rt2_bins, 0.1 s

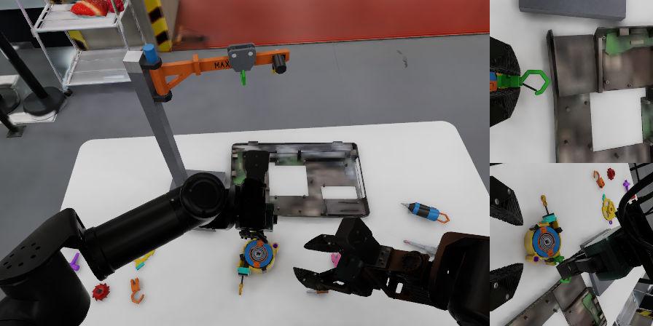R 386 -85 126, 37 64 -67, 87 -50 -1, 51. L 490 8 62, 27 -3 -96, -10 -100 1, 15. Camera 144 -2 845, 56 5 -82, 1 -100 -5

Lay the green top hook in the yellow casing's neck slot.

0 128 128 128 128 128 128 120 129 128 128 128 126 130 255
